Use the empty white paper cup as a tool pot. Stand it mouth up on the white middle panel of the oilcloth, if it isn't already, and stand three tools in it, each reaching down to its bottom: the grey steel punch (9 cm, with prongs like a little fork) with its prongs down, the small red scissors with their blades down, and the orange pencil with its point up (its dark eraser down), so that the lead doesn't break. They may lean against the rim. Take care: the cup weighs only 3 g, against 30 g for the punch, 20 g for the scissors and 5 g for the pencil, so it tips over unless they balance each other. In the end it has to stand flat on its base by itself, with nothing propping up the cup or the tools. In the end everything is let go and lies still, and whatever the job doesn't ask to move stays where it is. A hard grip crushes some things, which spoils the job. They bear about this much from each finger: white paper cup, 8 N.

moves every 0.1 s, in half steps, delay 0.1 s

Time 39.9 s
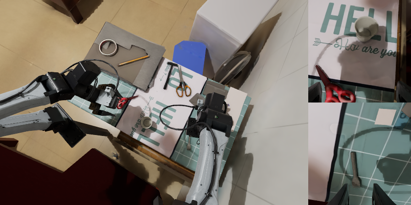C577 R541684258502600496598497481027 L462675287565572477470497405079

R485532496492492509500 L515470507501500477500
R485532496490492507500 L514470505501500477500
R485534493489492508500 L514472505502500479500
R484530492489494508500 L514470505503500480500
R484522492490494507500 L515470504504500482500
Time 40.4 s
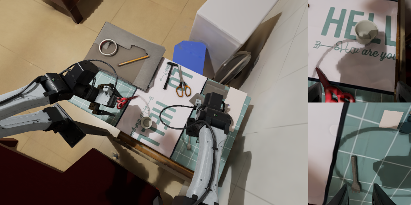C577 R541688258501600494599498484027 L462675287568569476470496405079

R485514493493496508500 L514472505504500482500
R485512493495496506500 L514474505504500485500
R485512493495496506500 L512478506503502488500
R485512493495496506500 L508486504501502492500
R487510492494498505500 L505490504
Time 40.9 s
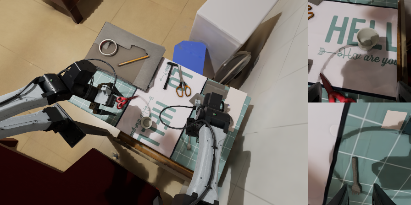C577 R540689258500600493599499485027 L463672287572565477470499405079

R488510491494498505500 L504494502
R493508490494500502500 L503496500
R497502492
R498498494
R499500496
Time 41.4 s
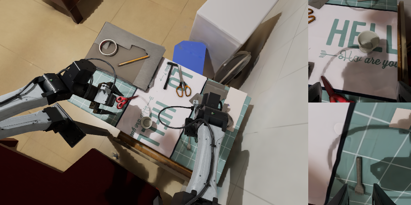C577 R539690258498600491599501486027 L464671287573564476470499405079

hold
hold
hold
R500520500
R499538498
R499540498
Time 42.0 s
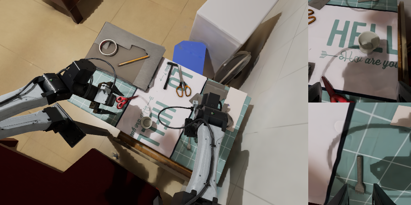C577 R539691257498599490599501486027 L464671288573564476470500405079

R501542504
R504536512
R504536512
R503534510
R504530509
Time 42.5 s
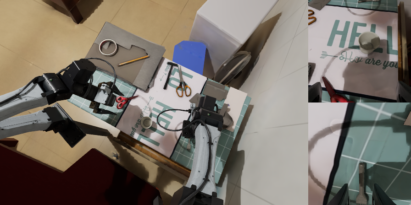C577 R538698256497599489599501487027 L464671288574564477470500405079

R504526509
R504524509
R503526508
R502524506
R504518505
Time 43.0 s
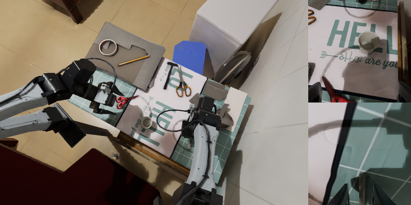C577 R538701256498599489599501487027 L464671288573564476470500405079

R504512505
R505508506
R504508505
R502508503
R502506503
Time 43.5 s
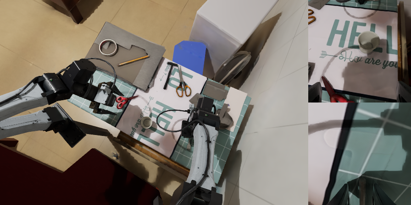C577 R538703257498599490599501487027 L464671288573564476470500405079

R501504502
hold
hold
hold
hold
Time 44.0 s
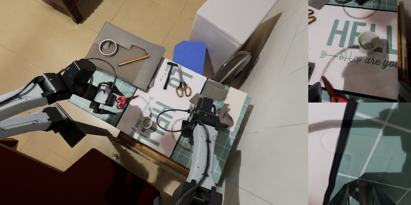C577 R538703257498600491599501486027 L464671288573564476470500405079

R502500499498500501474
R502500499498500501474
R500500500498500501491
R500498500500500500495
R500498500500500500495
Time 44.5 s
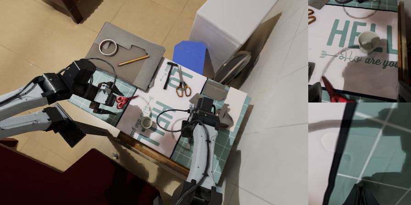C577 R538703257498600491599500486006 L464671288573564476470500405079

R500498500500500500495
R498486501506504498495
R497472502514508495495
R484456509525516489495
R472440516535522484495
R454420536546528479495
R449400555555530474495
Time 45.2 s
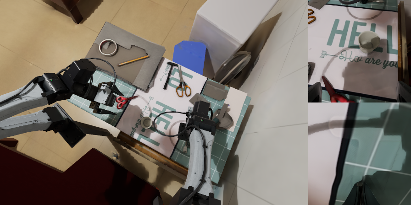C577 R534702255501600495598498479006 L464671288573564477470500405079

R442388567559532472495
R440386567559536472495
R436390562557538473495
R434392558555540474495
R434392556557540476495
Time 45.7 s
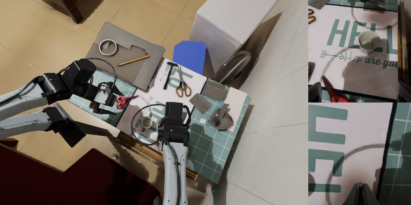C577 R517688264516597519593491465006 L464671288573564477470500405079

R437392553557542476495
R446392552559542476495
R453388554564544475495
R465396553567544476495
R477406549566542479495
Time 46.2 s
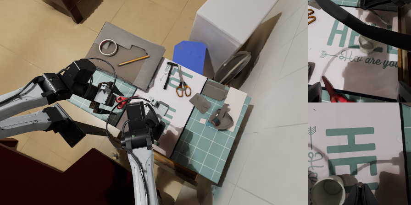C577 R500679270535587536585488448006 L464671288573564477470500405079

R494422539554534483495
R506444532551532485495
R508462528548530485495
R509470523541524488495
R507484517528516492495
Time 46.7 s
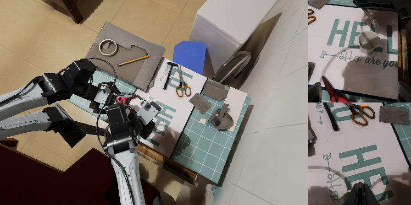C577 R496673275549573548574494433006 L464671288573564477470500405079

R511490515522512493495
R512494513518508494495
R511498512515506494495
R508498511514506495495
R507498512515506497495
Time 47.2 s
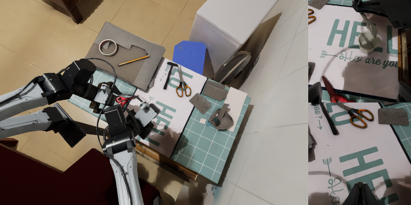C577 R496676276552569550572496431006 L464671288573564477470500405079

R507492512515506497495
R507488510515504497495
R507482510514504495495
R507482510512504496495
R507478510512504496495
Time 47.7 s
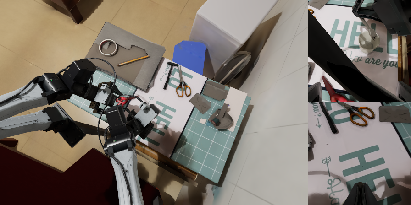C577 R496678276552569550572496430006 L464671288573564477470500405079

R507478510512504496495
R506480508512504496495
R505484506509504498495
R502486503506502498495
R500488500
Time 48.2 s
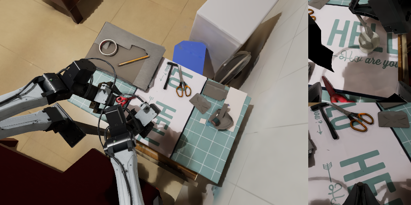C577 R497677278555566552570498429006 L464671288573564477470500405079

R500492500
R499492498
R499494498
R499494498
R499494498
R499494498
R499494498
R499496498
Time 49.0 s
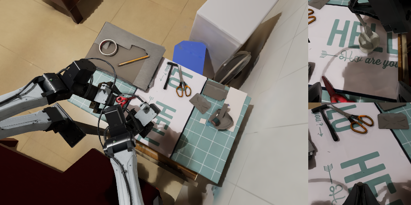C577 R497676278555565552570498429006 L464671288573564477470500405079

hold
hold
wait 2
R501504504500486503495
R499504513504474505495
R497502517505470506495
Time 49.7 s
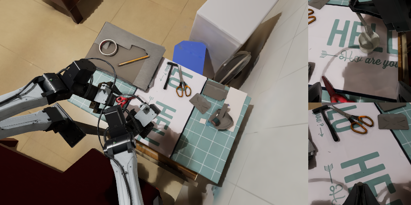C577 R496676277554565553572498430006 L464671288573564477470500405079

R490498530507466510495
R488498538510464510495
R485506531508472507495
R483510525505480506495
R482508523506486505495
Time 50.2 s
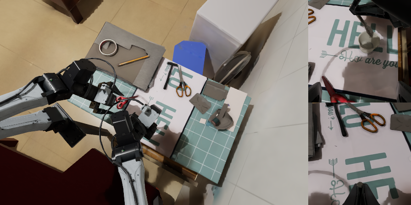C577 R496678277544566561582500442006 L464671288573564477470500405079

R486512518505490506495
R489520513504492505495
R491522512504494505495
R491524512502494503495
R491524512502494503495
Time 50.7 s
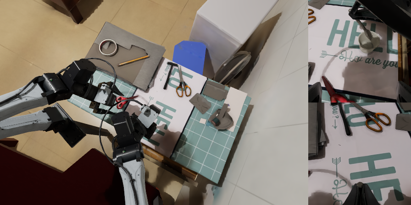C577 R496680278541565564583502444006 L464671288573564477470500405079

R491526512501496504495
R490530510501496504495
R490532510501496504495
R490538507500494503495
R489540508500494503495
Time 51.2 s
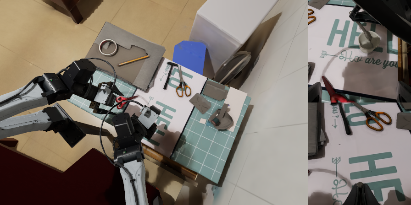C577 R496681278541564564583503444006 L464671288573564477470500405079

R489542508
R487538509
R487542509
R486544508497496502495
R487542509
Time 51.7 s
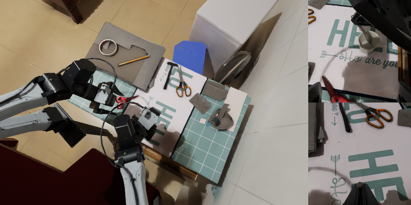C577 R496684277541564565583504445006 L464671288573564477470500405079

R489538508
R492530509
R492528509
R493528508
R493528508
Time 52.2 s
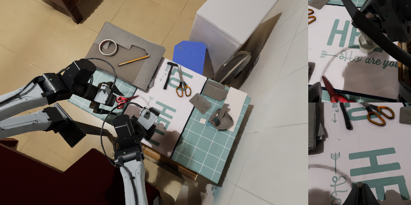C577 R495685277541564565583503445006 L464671288573564477470500405079

R492524506
R494516505
R495506504
hold
hold
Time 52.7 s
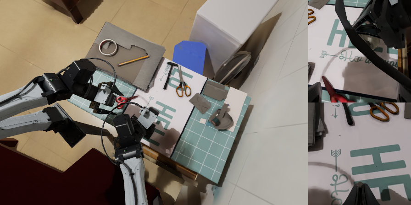C577 R494688278540565565584503446006 L464671288573564477470500405079

hold
hold
hold
R502500499500500500527
R502500499500500500527
R502500499500500500520
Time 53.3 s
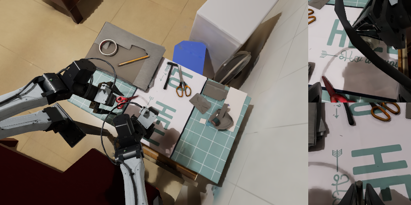C577 R494688278539565565584504446021 L464671288573564477470500405079

hold
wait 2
R498486491500496500500
R495474484502492499500
R495464469506478498500 L487526512501486504500
R493446463513466498500 L475550523502472506500
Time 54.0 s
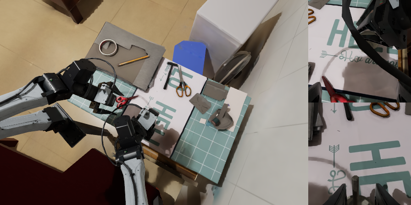C577 R494690276538567564585502447031 L464671288573564477470500405079

R491442477516470498500 L473554525500472507500
R487438479519468499500 L469560532502466509500
R487446472519466499500 L473558545505464506500
R492456459515466497500 L471562541505464506500
R493448450516464498500 L476554538505462506500
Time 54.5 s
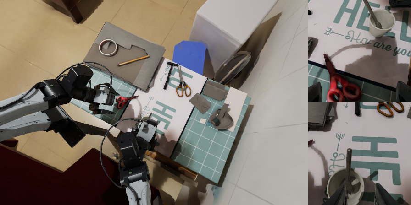C577 R493686265526564573594502465031 L458683291572569488486498401079

R494442448519462499500 L483540535506462505500
R494448448519464499500 L488528531507464502500
R491448444518464497500 L493516525506474501500
R490454445516464498500 L497508517503482500500
R491458444513466498500 L499502513503490500500
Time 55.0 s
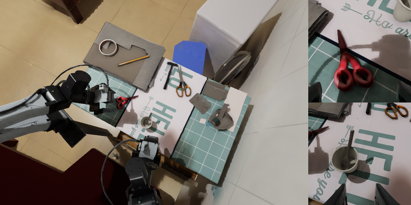C577 R493680251510559580599502486032 L454690295569572503504499400079

R493466463512474499500 L499502506502494499500
R492472469508476497500 L498502504
R492484469505478496500 L500502503
R494486465503480498500
R495486469503482498500
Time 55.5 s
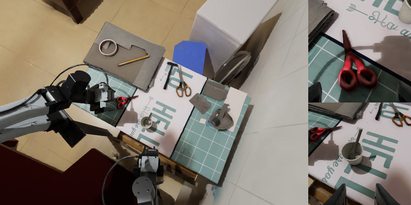C577 R493675243499553585600501500032 L454690296569572505507500400079

R497488475502486499500
R496492478502488499500
R496494478502488499500
R496492478502488499500
R497490480502488499500
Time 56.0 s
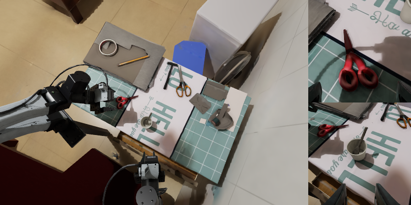C577 R493674239493552585600501507032 L454690297570572506508500400079

R497490485502492499500
R497494490500494500500
R498498494
R499498496
R500496497
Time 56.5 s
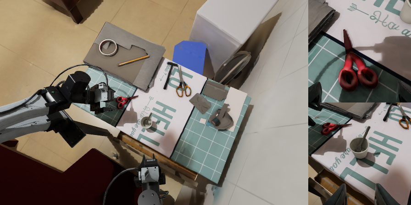C577 R493673237491552585599500511032 L454690297570572506508500400079

R500494497
R499494498
R499496498
hold
hold
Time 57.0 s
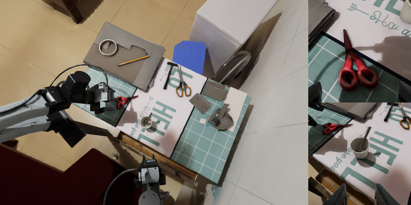C577 R493672236490551585599500512032 L454690297570572506508500400079

hold
L506520501
L513536501
L514536502
L516528508
L519516516505496494500
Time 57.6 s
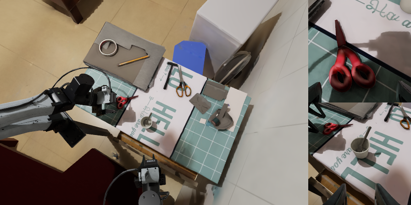C577 R493672236490551585599500512032 L454696295568574503507498400079

L521514515505496494500
L517516513505496496500
L514512512505496496500
L512512513505496496500
L510514510
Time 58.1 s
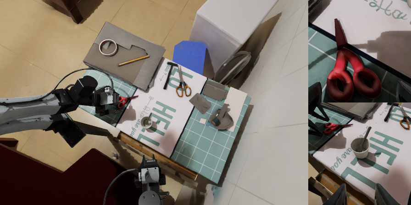C577 R493672236490551585599500512032 L456700296568573504507499400079

L509514508
L509510508
L507504510
L506500508
L504500505
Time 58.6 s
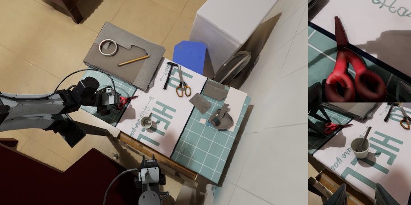C577 R493672236490551585599500512032 L457702296569572505507500400079

L501502504
L500504503
L500504503
L498504501
hold
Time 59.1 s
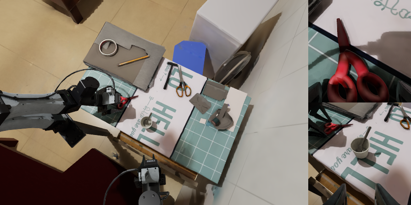C577 R493672236490551585599500512032 L458702297569572506508501400079

hold
hold
L500500500500500500467
L500500500500500500467
L500500500500500500482
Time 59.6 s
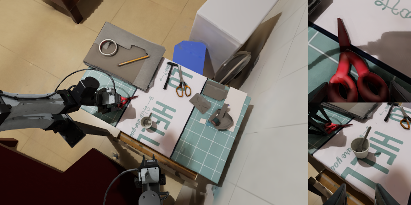C577 R493672236490551585599500512032 L458702297569572507508501400062

L500500500500500500486
L500500500500500500486
L500500500500500500486
L500470497495498506490
L502438496491496512490
L508400487482492523490
L508382477474488532490
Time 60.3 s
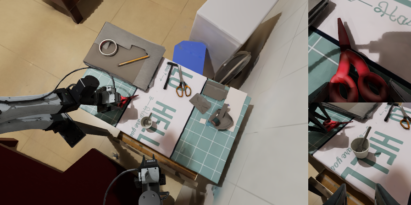C577 R493672236490551585599500512032 L459696297569572507509500400060

L501394454464484546490
L488414439459480555490
L487430428458478561490
L488438427459474562490
L493444426462474560490
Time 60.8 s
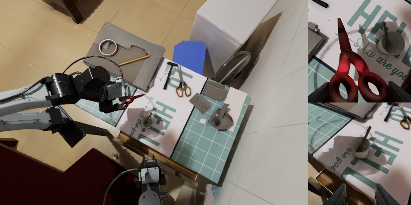C577 R493672236490551585599500512032 L468671290555583497515486402060

L496446426464472559490
L500454428466472555490
L502460429466474555490
L502474434467474554490
L503482436467476554490
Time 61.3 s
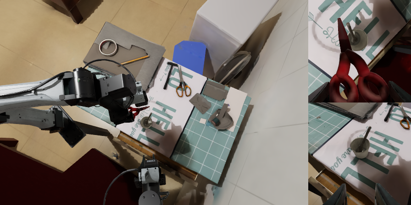C577 R493672236490551585599500512032 L476660275530594483531474409060

L498498440466478552490
L494508445465478550490
L488520459469482545490
L485522469473486537490
L485520476477490529490
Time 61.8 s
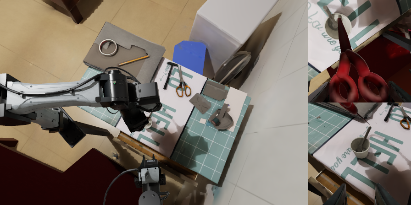C577 R493672236490551585599500512032 L481662267508595469550469419060

L484506482484492519490
L488502484489496513490
L489500488492498509490
L490504490493498508490
L492510489493500508490
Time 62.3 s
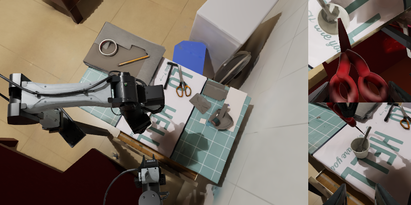C577 R493672236490551585599500512032 L481666265502593464554469422060

L489516488493500508490
L489520488494500509490
L487514489494500509490
L488508491494500509490
L487504492494500509490
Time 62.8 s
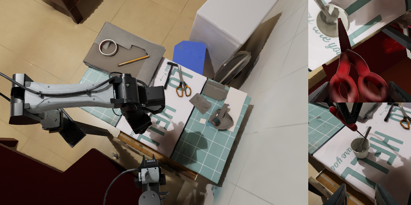C577 R493672236490551585599500512032 L482668265503593464555468423060

L484502492494500509490
L484502492494500509490
L484500492494500509490
L487500492496500508490
L488500494498500507490
L490498497
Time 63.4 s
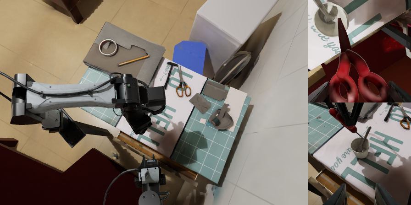C577 R493672236490551585599500512032 L481669264501593462555468423060

L493498498
hold
hold
hold
hold
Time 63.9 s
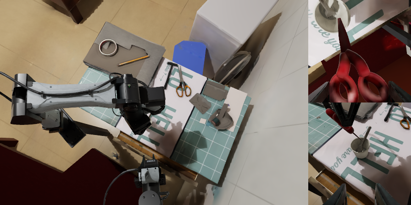C577 R493672236490551585599500512032 L480669264499592462556469423060

L502504499
L502510499499498498490
L502514499
L502518499
L507516500498498494490
L510516500500500493490
L513514501500500493490
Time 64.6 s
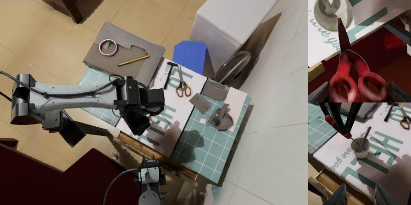C577 R493672236490551585599500512032 L479672263498592461557469424060

L514512502500500493490
L513514501500500493490
L511518502
L511520502
L512518503
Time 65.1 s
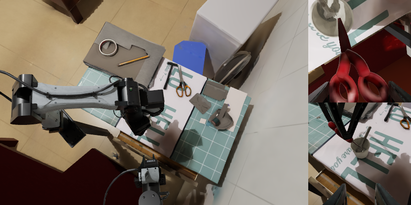C577 R493672236490551585599500512032 L480674263499592461557468424060

L512520503
L514522505
L512522506
L512522506
L512522506
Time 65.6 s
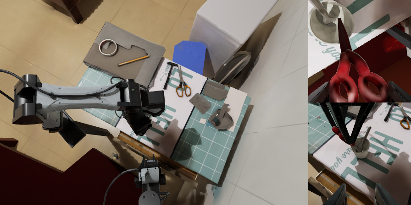C577 R493672236490551585599500512032 L481677263500592461557468424060

L511520505
L511520505
L511522505
L511518505
L511514505
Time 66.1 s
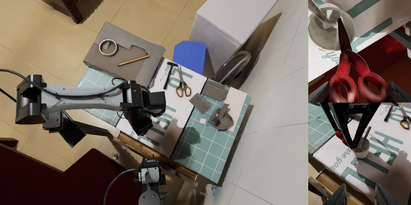C577 R493672236490551585599500512032 L482680263500592461557468424060

L508508504
L507506502
L507506502
L505506504
L505506504
L502504503
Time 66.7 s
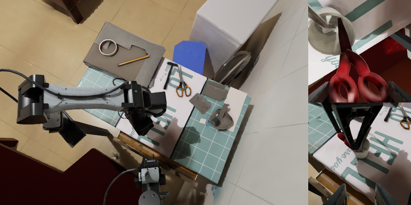C577 R493672236490551585599500512032 L483681263501592461556467424060

hold
hold
hold
L498500501500500500527
L498500501500500500527
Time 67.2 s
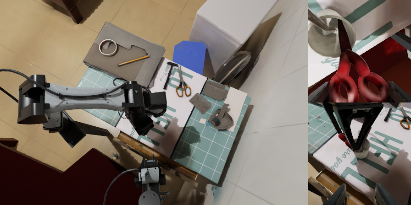C577 R493672236490551585599500512032 L483682264501592461556467424064

L498500501500500500519
hold
hold
hold
hold
